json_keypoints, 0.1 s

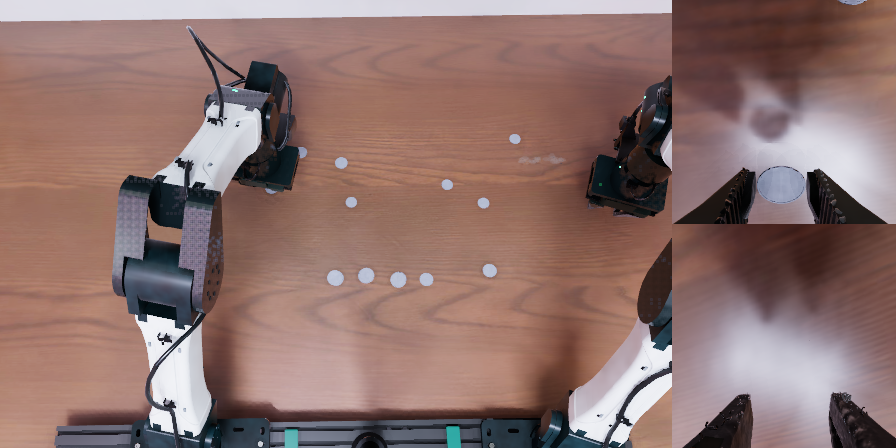R 358 -369 55, -2 1 -100, -31 -95 0, 38. L 413 168 37, 3 -1 -100, -20 -98 0, 21. Camera 30 25 906, 33 4 -94, 0 -100 -4
{"right": {"points": [360.2, -370.1, 175.2, 366.7, -342.0, 55.2, 348.6, -397.0, 55.3]}, "left": {"points": [408.9, 168.8, 156.7, 409.0, 147.8, 36.8, 417.2, 187.5, 36.7]}}

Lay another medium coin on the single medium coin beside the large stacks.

{"right": {"points": [360.2, -370.2, 175.1, 366.8, -341.8, 55.1, 348.5, -397.4, 55.2]}, "left": {"points": [385.5, 120.1, 200.4, 390.0, 101.8, 80.9, 400.3, 130.4, 80.8]}}
